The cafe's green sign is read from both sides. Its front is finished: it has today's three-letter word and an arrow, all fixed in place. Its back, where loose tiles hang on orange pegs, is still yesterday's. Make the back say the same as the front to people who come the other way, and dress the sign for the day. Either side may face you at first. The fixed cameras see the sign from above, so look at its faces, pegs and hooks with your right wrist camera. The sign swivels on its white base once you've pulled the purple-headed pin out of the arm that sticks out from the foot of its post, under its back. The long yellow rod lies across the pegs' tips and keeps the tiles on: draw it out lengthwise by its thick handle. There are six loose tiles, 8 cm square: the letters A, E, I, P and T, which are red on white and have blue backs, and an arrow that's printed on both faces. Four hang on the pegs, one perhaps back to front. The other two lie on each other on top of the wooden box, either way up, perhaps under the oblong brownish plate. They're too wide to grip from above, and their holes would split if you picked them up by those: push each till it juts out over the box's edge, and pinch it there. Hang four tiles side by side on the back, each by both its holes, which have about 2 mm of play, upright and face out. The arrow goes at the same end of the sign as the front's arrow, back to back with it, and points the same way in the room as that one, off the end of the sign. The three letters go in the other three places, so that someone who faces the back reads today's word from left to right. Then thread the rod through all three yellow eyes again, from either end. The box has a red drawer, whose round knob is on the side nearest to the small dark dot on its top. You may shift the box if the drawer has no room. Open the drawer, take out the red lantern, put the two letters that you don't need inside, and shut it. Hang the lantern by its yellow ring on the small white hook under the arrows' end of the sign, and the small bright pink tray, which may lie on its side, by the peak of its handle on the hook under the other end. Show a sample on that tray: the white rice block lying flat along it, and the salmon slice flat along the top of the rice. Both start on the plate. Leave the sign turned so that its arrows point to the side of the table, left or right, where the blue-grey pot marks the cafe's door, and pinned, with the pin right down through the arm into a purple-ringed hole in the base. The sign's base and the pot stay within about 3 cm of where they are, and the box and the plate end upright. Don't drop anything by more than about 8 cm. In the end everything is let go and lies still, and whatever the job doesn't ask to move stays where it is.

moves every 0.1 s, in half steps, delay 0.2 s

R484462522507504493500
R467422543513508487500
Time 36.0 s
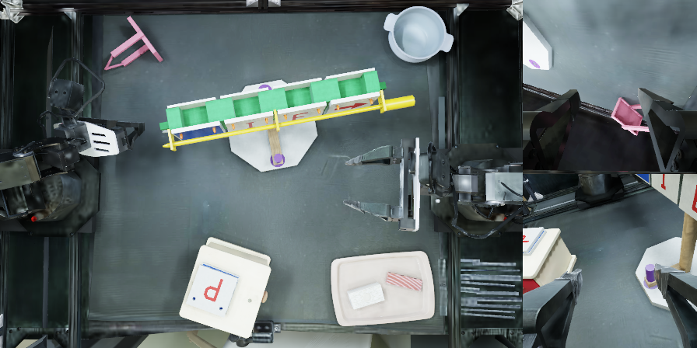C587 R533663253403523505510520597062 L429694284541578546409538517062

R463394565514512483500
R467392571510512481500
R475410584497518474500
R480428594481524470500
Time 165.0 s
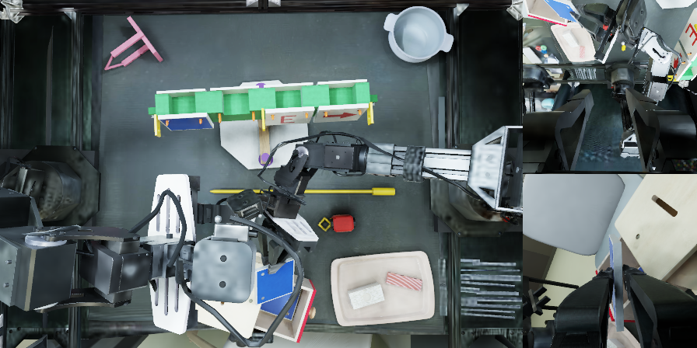C587 R500673212469534411452575546007 L492617235560580498502501600035

R508466521551472550494 L508506503
R504464519549472549494 L508506505
R502464518547472549494 L508506503
R500462518547472551494 L508506503
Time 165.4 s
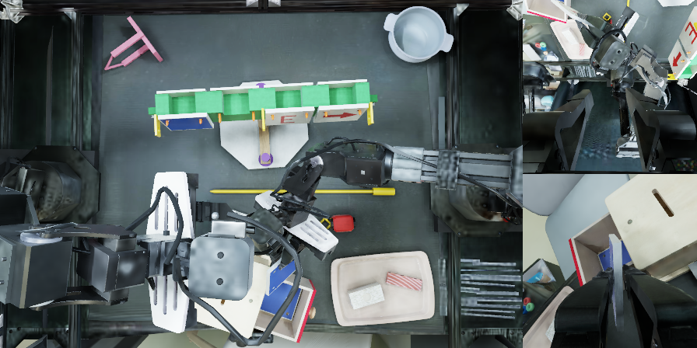C587 R504670215472554421426541554007 L492617235561579498501502600035

R496462518547470549494 L508506503
R492462517545468549494 L508506503
R492462515545468549494 L506508503
R490460517545468549494 L506508501
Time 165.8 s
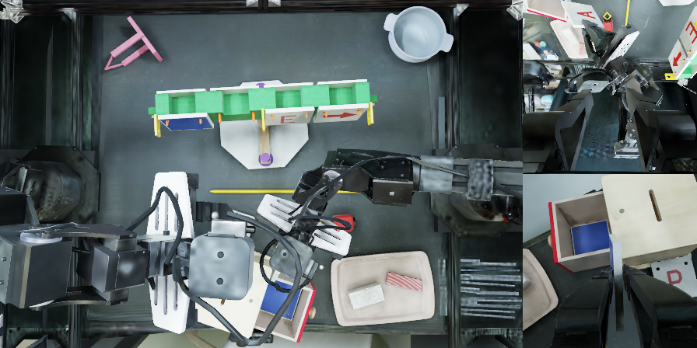C587 R506667218470568433410501543007 L493617235561579498501502600035

R488456517545468547494 L506508501
R488456517546468545494 L504506502
R486456519546468545494 L504508502
R486454519546468545494 L506510501
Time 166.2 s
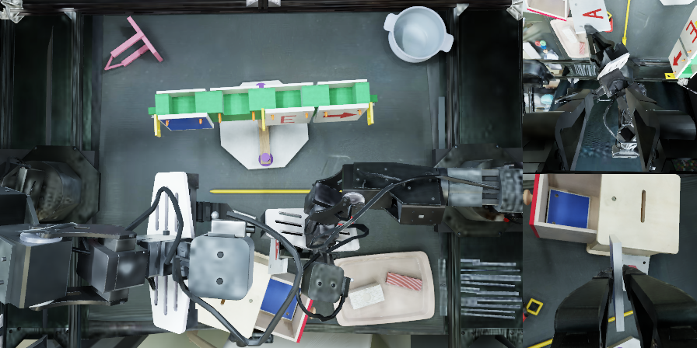C587 R506663220463577447407466516007 L493617235561579498501502600035

R486454519546468543494 L506510503
R486452519548468543494 L504508502
R486454519548468541494 L506510501
R488456521550468539494 L506510503
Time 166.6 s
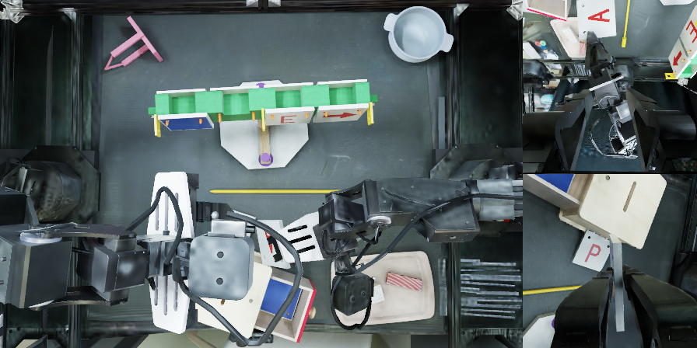C587 R506657223453579461420443481007 L493617235561579498501502600035

R490458521551468535494 L504508502
R490460523551468533494 L504508502
R489462525553468532494 L506510503
R491464525555468532494 L506510503
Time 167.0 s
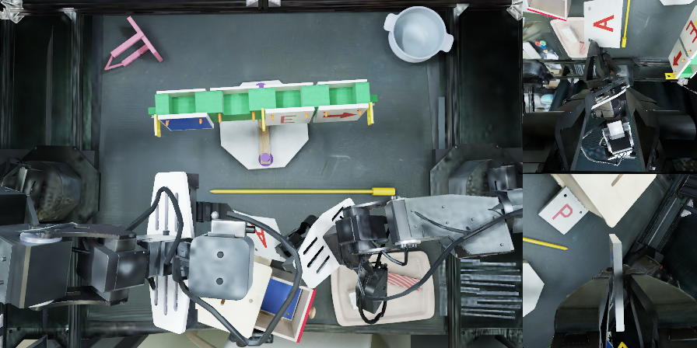C587 R504650226442577475443439445007 L493617235561579498501502600035

R492462521555468530494 L504508502
R492462519555470528494 L504508502
R492462521558470526494 L504508502
R494462519560470524494 L506510501
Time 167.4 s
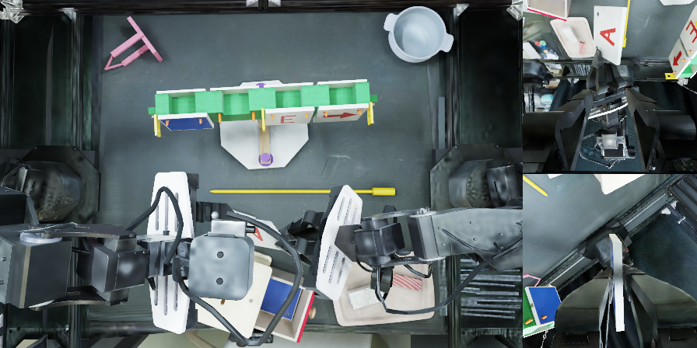C587 R503643230432572487469455416007 L493617235561579498501502600035

R494460519560470524494 L506510501
R494462519560470522494 L504508502
R493474513539482514494 L504508502
R493488507517494506494 L504508502
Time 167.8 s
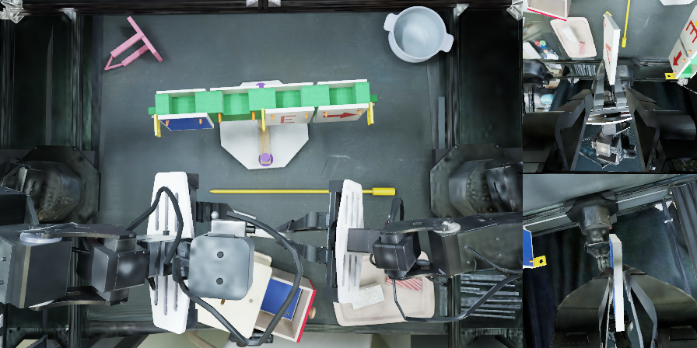C587 R503637233423564497493487401007 L493617235561579498501502600035

R494498503 L504508502
R494500503 L504508502
R496500504 L504506500
R496500504 L504506500
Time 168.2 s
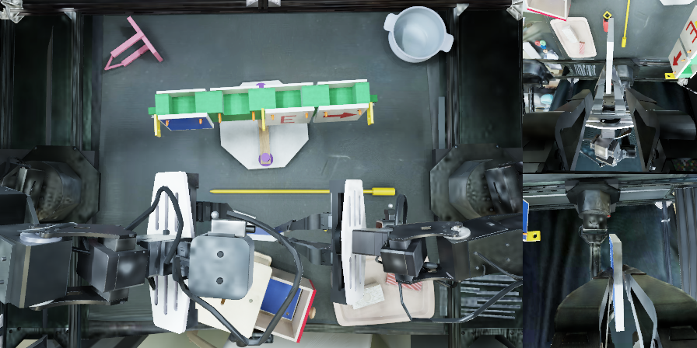C587 R503634234421561500499499400007 L493617235561579498501502600035

R496500504 L502506500
R494502503
R494502503
R496500504
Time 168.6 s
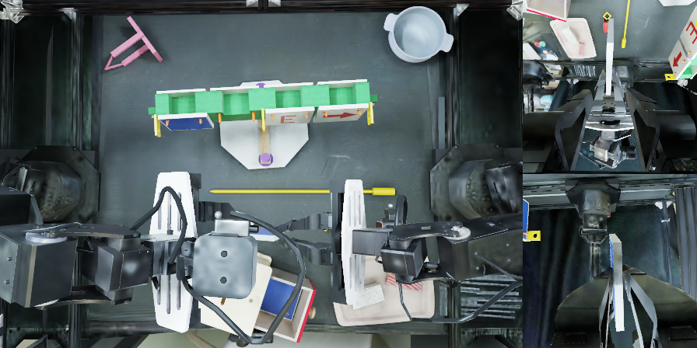C587 R503634234420561500499500400007 L493617235561579498500502600035

R496500504
R496500504
R496500504
R494502503
R496500504
R496500504
R496500504
R496500504
R496500504
R496500504
R496500504
R496498502
hold
R498496502
R498494502
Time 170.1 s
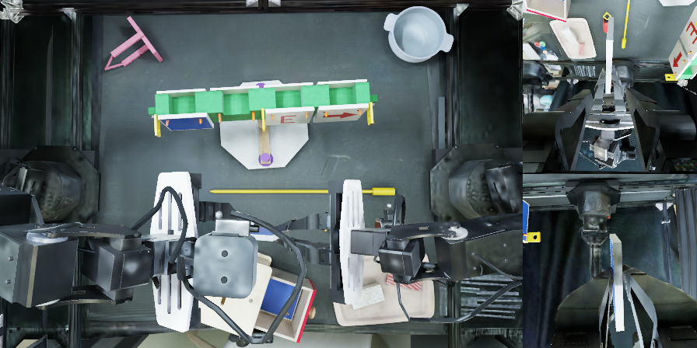C587 R503635234421561500499500400007 L493617235561579498500502600035

R498494502
R498494502 L496518496503504492500
R498496502 L495534491506506484500
R498494502 L493522493504504482500
L495512491501504486500
L499512492501504490500
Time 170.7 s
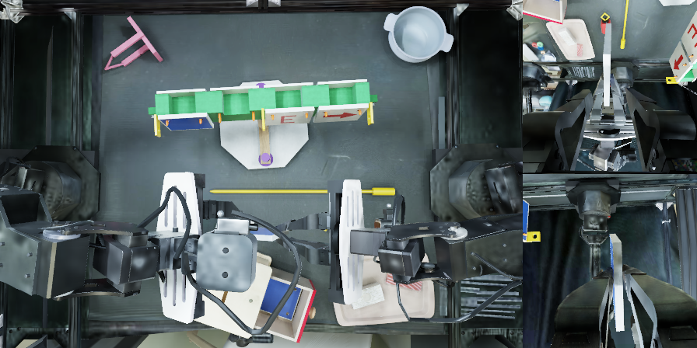C587 R503635234421561501499500400007 L493623236563577499501500600035

L499512492503504492500
L497502492501502494500
L497500492
L499500494
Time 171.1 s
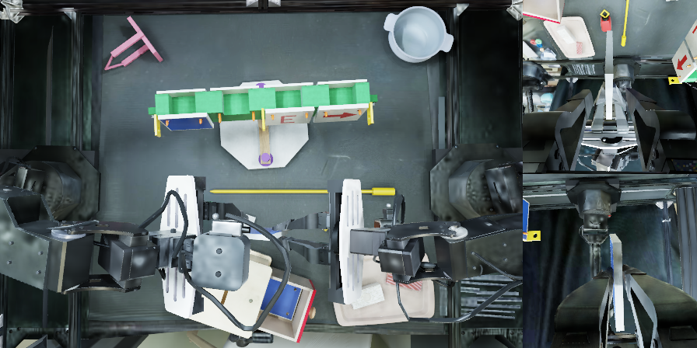C587 R502634234421561501499500400007 L494627235566575499502499600035

L500500496
L500502496
L500502496
L500498496
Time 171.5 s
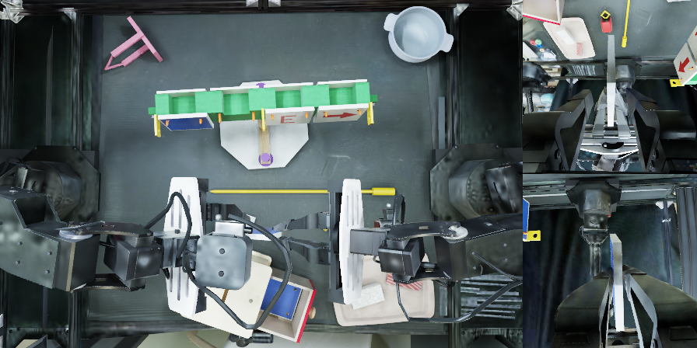C587 R502634234421561501499500400007 L494630235566575499502500600035

L498492498
L496492498
L496492498
L496490498
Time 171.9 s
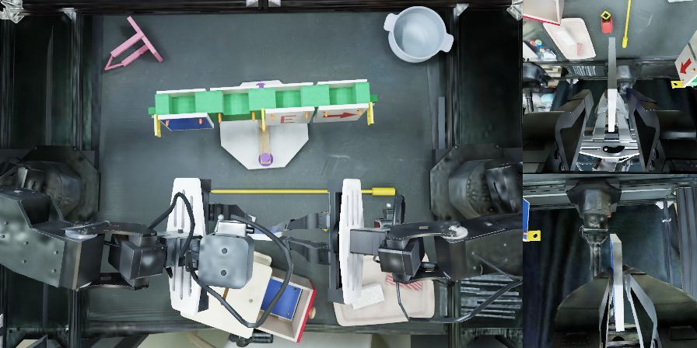C587 R502634234421561501499500400007 L495631235567575499503500600035

L496488498
L496488498
L496488498
L496488498
L496488498
L496488498
L496490498
L498492496
L500496498
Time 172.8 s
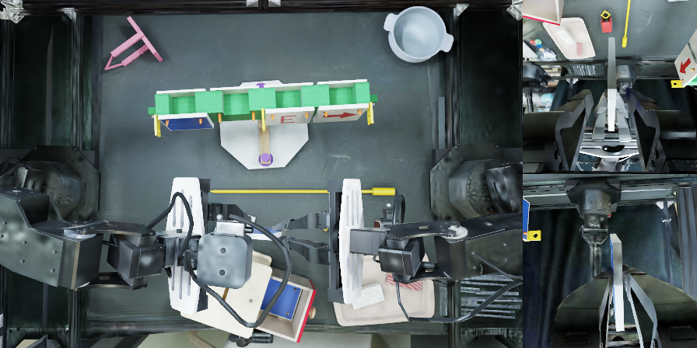C587 R502634234421561501499500400007 L495630235567574499502500600035

L500496496
hold
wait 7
L500498500500500500465
L500498500500500500465
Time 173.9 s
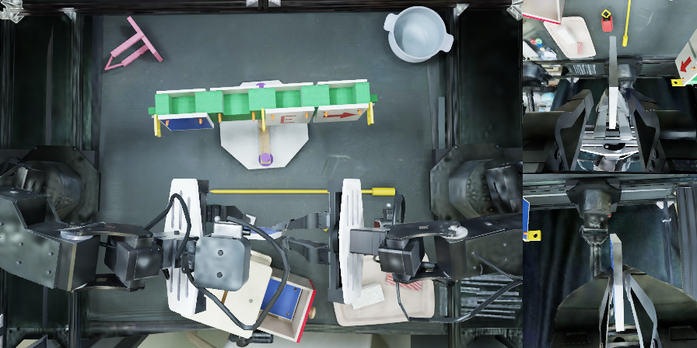C587 R502634234421561501499500400007 L494630234567574498503499600035

L500498500500500500479
L500498498500502498494
L500498498500502498494
L500498498500502500494
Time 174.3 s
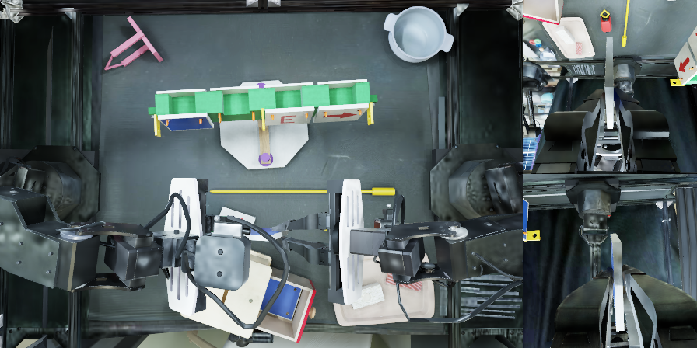C587 R502634234420561500499500400007 L494630235567574499503499600007

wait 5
R500502500500500500526
R500500500500500500526
R500500500500500500519
hold
hold
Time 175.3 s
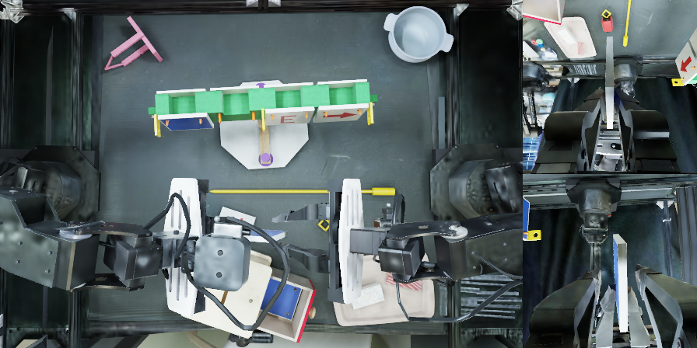C587 R502634234420561501499500400030 L494630234567574498503499600007

R500502496
hold
R502500496
R502500496
R530492497
R559482496
R562486504486510499500
R547498509472518495500
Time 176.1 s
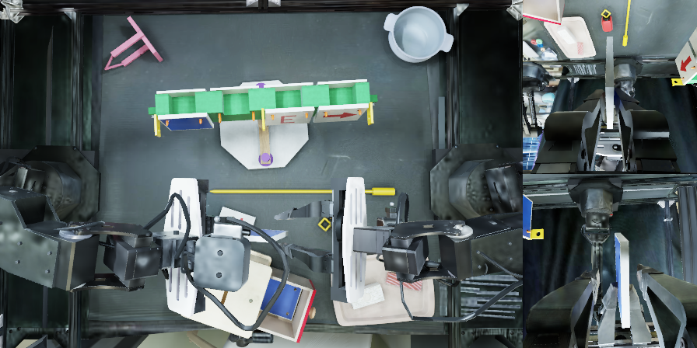C587 R503634235420561501498500400031 L494630234567574498503499600007

R526510523459532492500
R513518533449540489500
R504520539445546488500 L488502497518516500494
R502516538445546490500 L477504492538534498494
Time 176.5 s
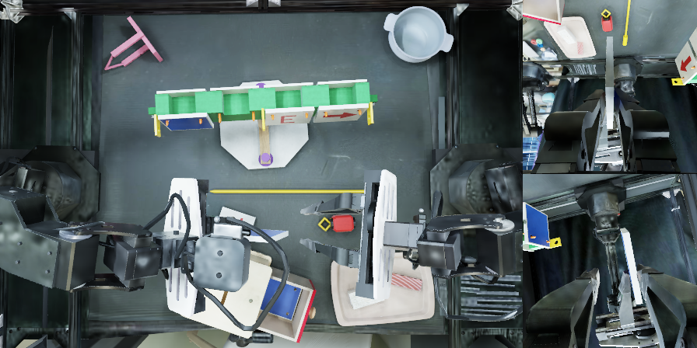C587 R512631237421562501484481403031 L494630234567574498503499600007

R500514534445546492500 L465506486550546499494
R498512536444548494500 L461506488552548499494
R498510536444548494500 L461506492552546499494
R498510536444548494500 L463508492552546499494
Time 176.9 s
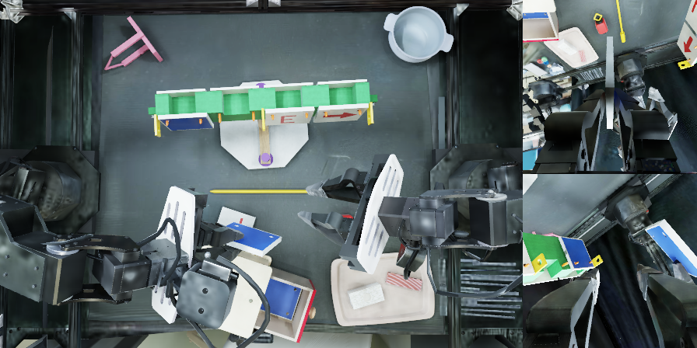C587 R512634245426567503455453424031 L491630233568573500524477594007

R498510536444548494500 L463508490552548501494
R498510536444550496500 L463510492554548502494
R498508534444550496500 L463512492554546502494
R498508534444550496500 L463512492552546501494
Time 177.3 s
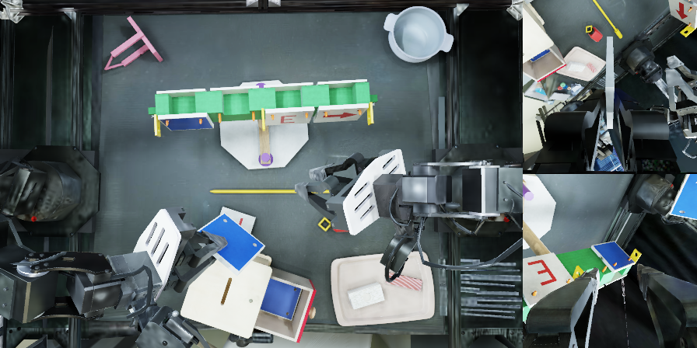C587 R512635253429570503435435460031 L485629231570571503550448570007

R498508534444550496500 L463512492552546501494
R498508534444550498500 L465512492552546501494
R498508534444550498500 L465512492554546502494
R498508534444552498500 L465512492554546502494
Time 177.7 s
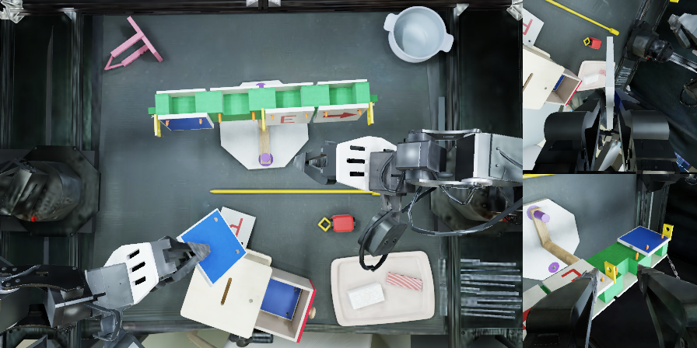C587 R513637259431572502428431500031 L480630229571570505564432536007

R498506534444552498500 L464514494554546502494
R499504532444550500500 L464516494554544504494
R498504534444550500500 L466516495554544502494
R498506534444550500500 L466516495552544501494
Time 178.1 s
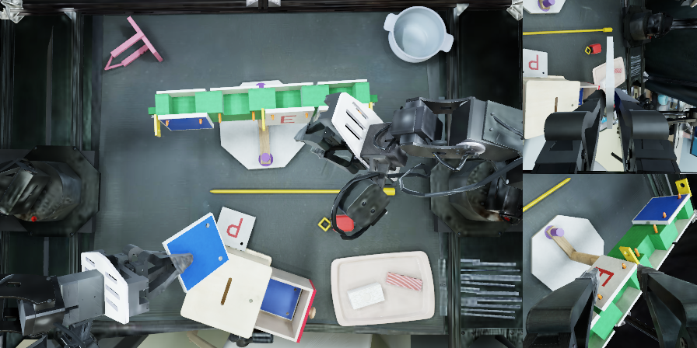C587 R513639267432574500436441550031 L474629226574567505567427485007

R498504534444550500500 L466516495554546502494
R499504532444550500500 L466516495554544500494
R499502532444550500500 L467518493554544500494
R499504532444550500500 L469520493556544500494
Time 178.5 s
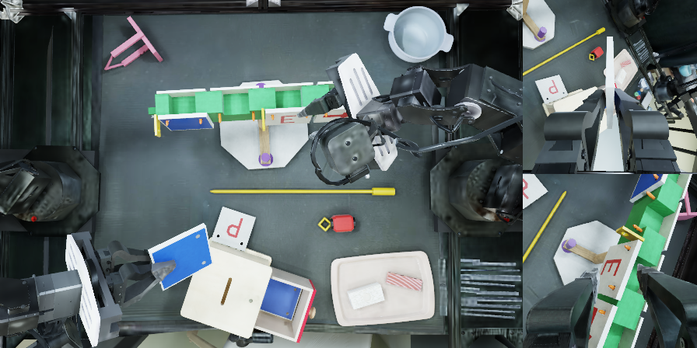C587 R514640274432574498458464584031 L468629225577564504555438444007

R497506530449544503500 L480518496536528502494
R493510527453540503500 L490518501516510502494
R482528514470526503500 L498518504506500505494
R474542501484512502500 L500516502506500505494
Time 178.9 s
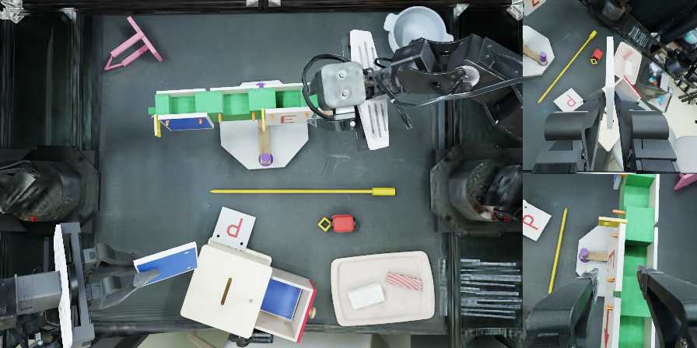C587 R514642281432573495486494599031 L463630223579561502537454419007

R479536492492504501500 L500516502504500504494
R489522487 L500516502
R495510485 L500516502
R497508486 L500516502
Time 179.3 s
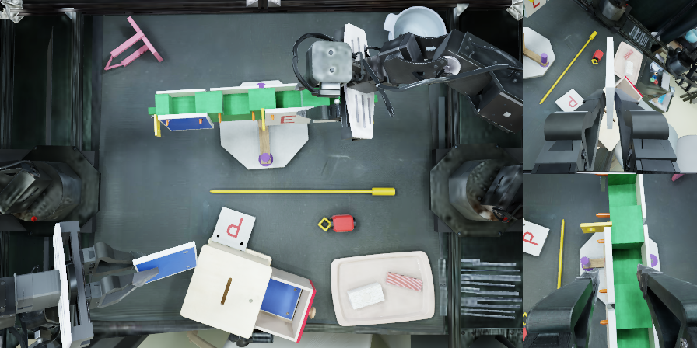C587 R511646284430571496496502600031 L463630223579561502537455418007

R497506488 L502516502
R497508486 L502516502
R497506486 L502516502
R497506486 L502518502504498504494
R497506486 L502518502504498504494
R497506486 L500516502
R497506486 L502514502
R497504490 L502514502
R499504494 L502514502
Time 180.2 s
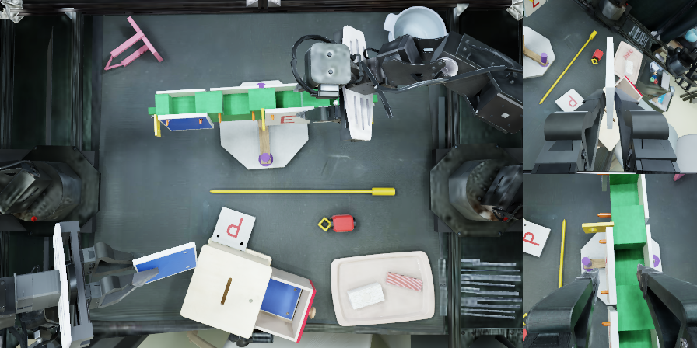C587 R511647283430571495496503600031 L463630223579561502537455418007

R498504496 L502514502
R498502496 L502514502
R500502496 L500514502
R500502496 L500508502
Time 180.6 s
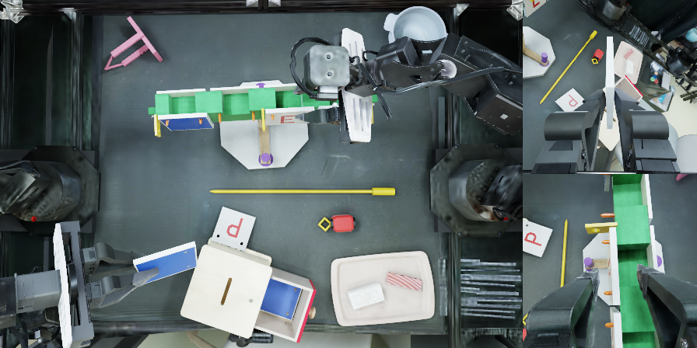C587 R511647283430571495495503600031 L463630223579561502537456418007

R500502496 L500506502
R500502496
R500502496
R500502496
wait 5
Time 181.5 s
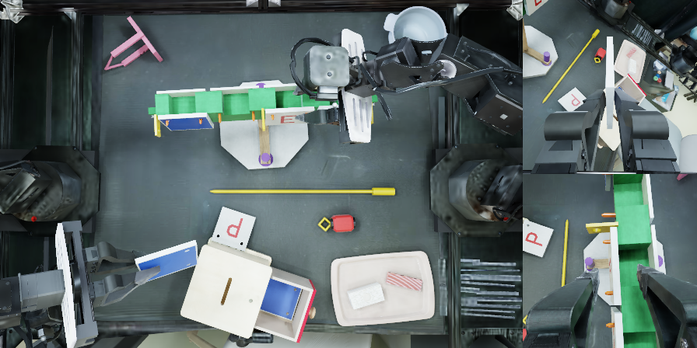C587 R511647282430571494495504600031 L463632223578562503538457418007

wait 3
R494512499
R488520499502500498500
R486524501
R488522501
R490518501
R492518501
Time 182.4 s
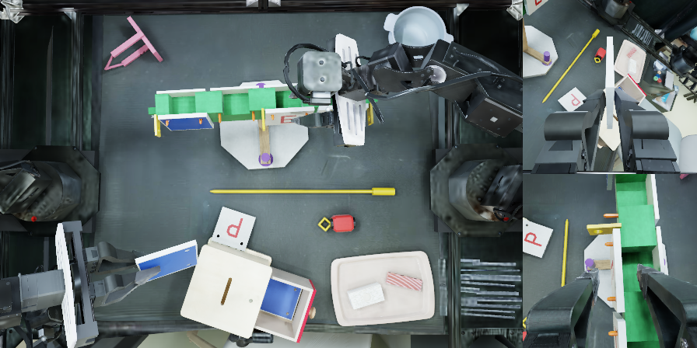C587 R509650282431572494495504600031 L463632223578562503538457418007

R492518501
R490516501
R492514501
R494510501
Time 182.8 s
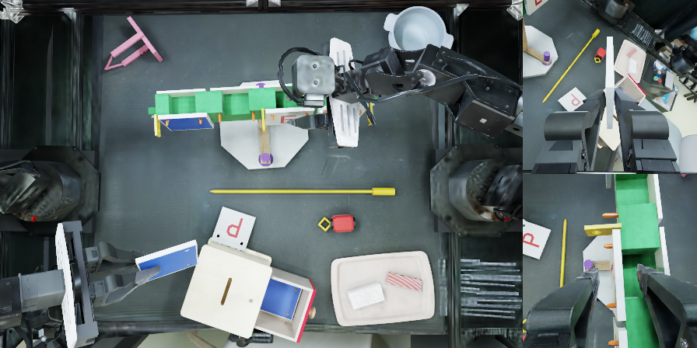C587 R508653282431572495496504600031 L463632223578562503538457418007

R496504502
hold
hold
hold
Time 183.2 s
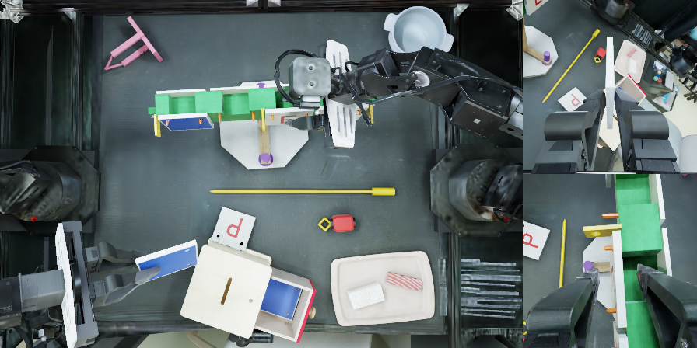C587 R507654282431572494496504600031 L463632223578562503538457418007

R498500502502498500468
R498498502502498502468
R500498502502500502482
R500498502502500500494
R500500502500500500494
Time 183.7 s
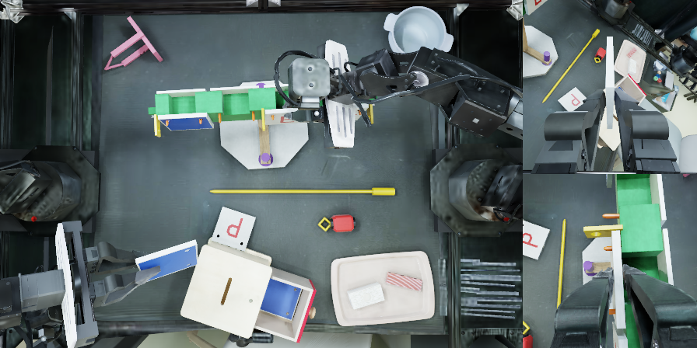C587 R507655282431572494495503600007 L463632223578562503538457418007

R500500502500500500494
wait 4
R501496494
R501496488
R502496480
R501494472
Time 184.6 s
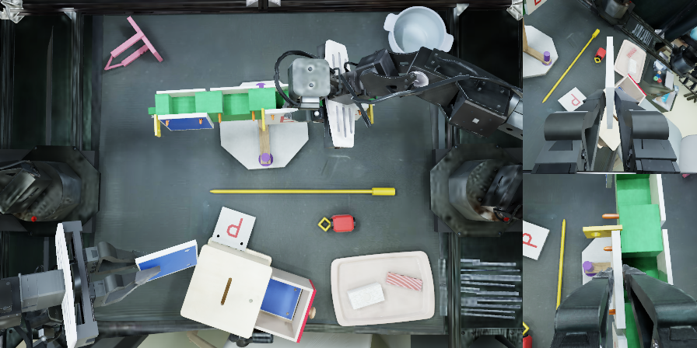C587 R507655282431572494495503600007 L463632223578562503538457418007

R504494460
R505494452
R502490444
R498488439500498500494
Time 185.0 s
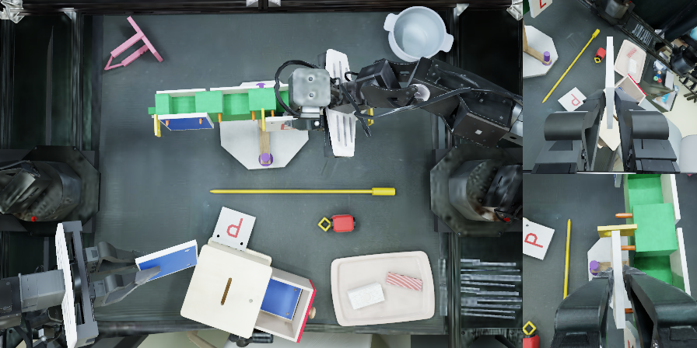C587 R507654277431572494496504600007 L463632223578562503538457418007

R453472447
R410460455498498500494
R381450480504498502494
R377448501512502505494
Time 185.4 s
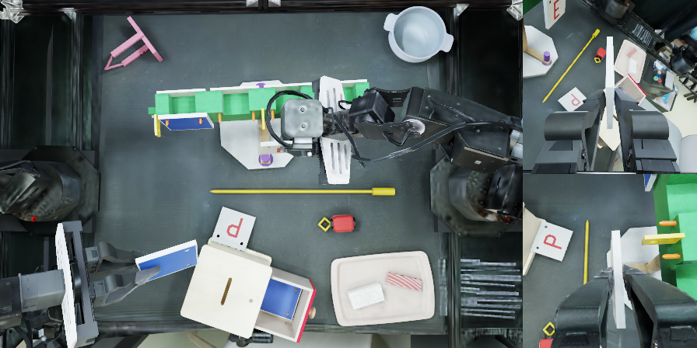C587 R503653267432573493495506600007 L463632223578562503538457418007

R420476520511502507494
R461504528508500505494
R486518537504500504494
R494524542504502504494
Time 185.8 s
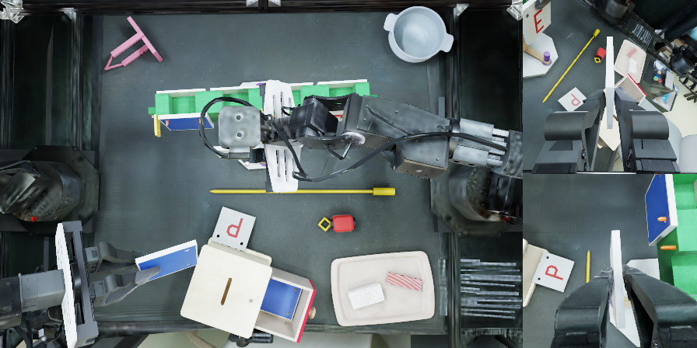C587 R486650266432573495495502600007 L463632223578562503538457418007

R498516534502504504494
R500506518
R501496508
R503496506
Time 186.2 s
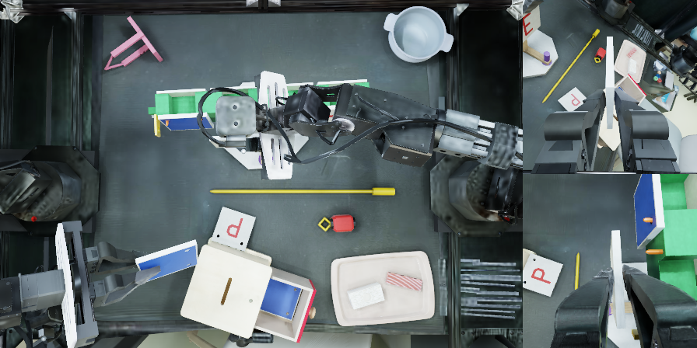C587 R484653271431572495494501600007 L463632223578562503538457418007

R503498508
R501496508
R501496508
R501496508
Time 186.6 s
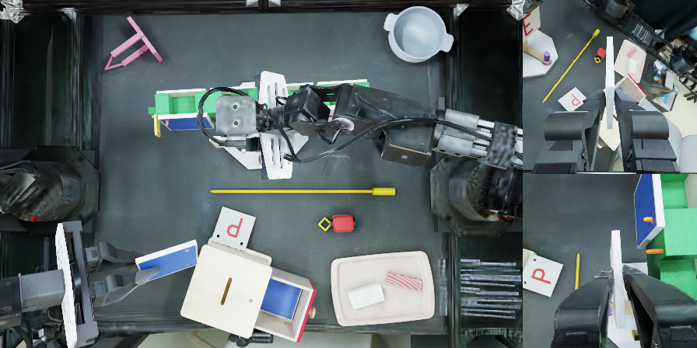C587 R484654271431572495495501600007 L463632223578562503538457418007

R501494508
R501494508
R501494508
R503494508
R501494506
R502494502
R502496502
R502496500
R502496500
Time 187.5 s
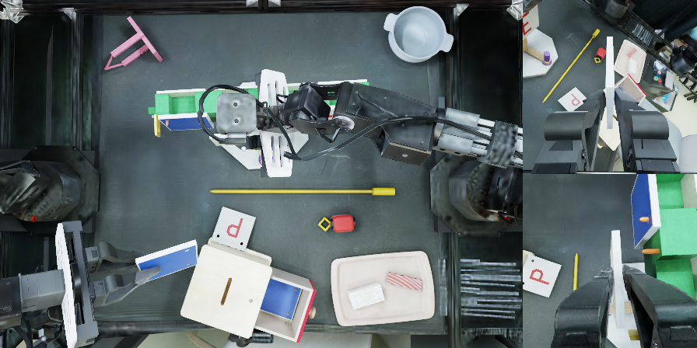C587 R484654272431572496495501600007 L463632223578562503538457418007

R502496500
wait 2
R502496500
R500494500
R500494500
R502494500
R502494500
R501494506
R503494512502500502494
R504492519
R503494514
R505494515502502502494
R503494510
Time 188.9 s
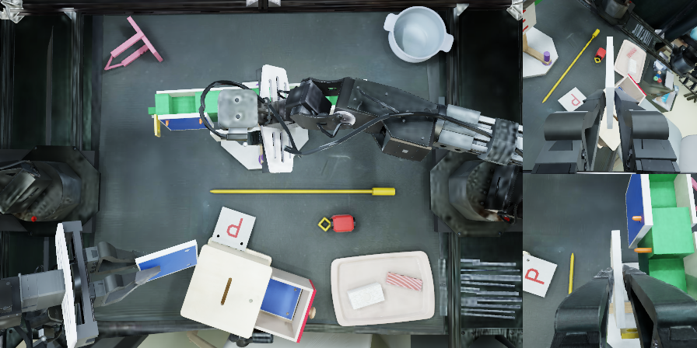C587 R485654274431572497495500600007 L463632223578562503538457418007

R503494510
R503492508
R502492504
R502492500
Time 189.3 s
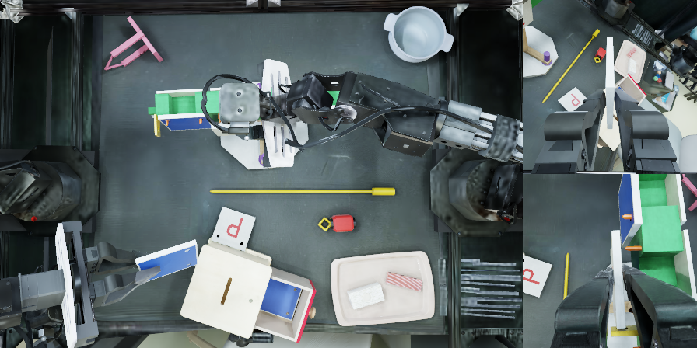C587 R485654276430572498496499600007 L463632223578562503538457418007

R500494498
R500494498
R500494498
R500494498
R500494498
R500494498
R500494498
R500494498
R500494498
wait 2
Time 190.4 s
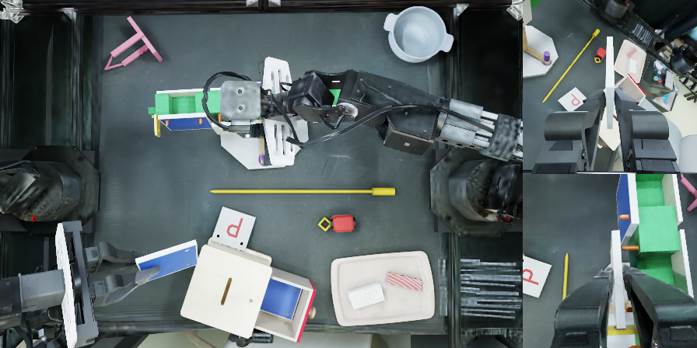C587 R485653276430571498496499600007 L463632223578562503538457418007

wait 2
R500498500
R500498502
R500502504498500500494
R499500506
R501504508
R499502508
R499506508
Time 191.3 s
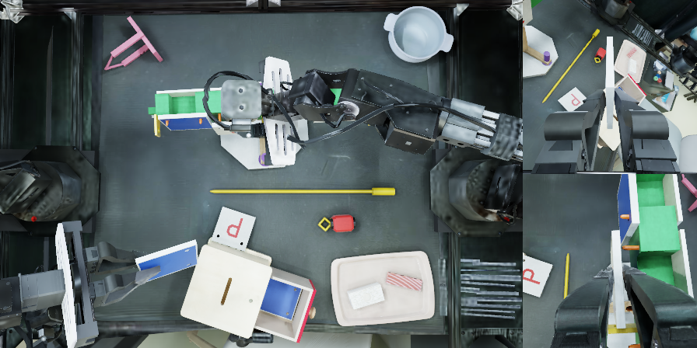C587 R485653276430571497495500600007 L463632223578562503538457418007

R499508508
R499508508
R499508510
R499508512
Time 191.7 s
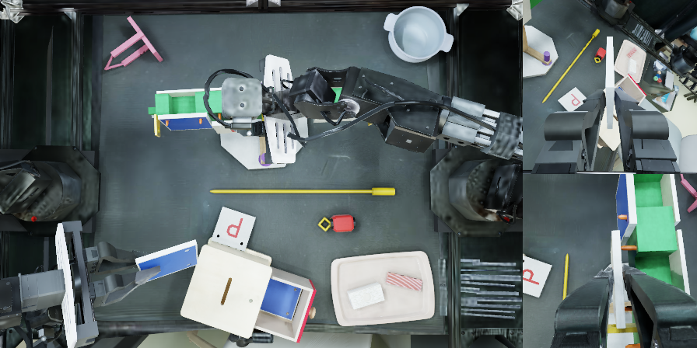C587 R485653277430571497495500600007 L463632223578562503538457418007

R499508514
R499510514
R499510512
R499510514
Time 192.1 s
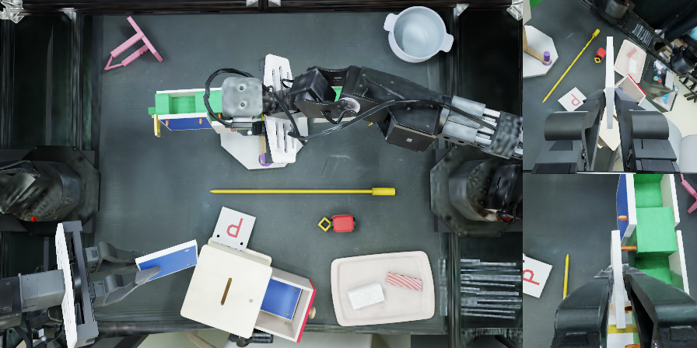C587 R485653277429571496495500600007 L463632223578562503538457418007

R499510514
R499510514
R499510514
R499510514
R499508512
R499510512
R499510512
R499510512
R499508512
R499510512
R499506512
R499504510
R499504510
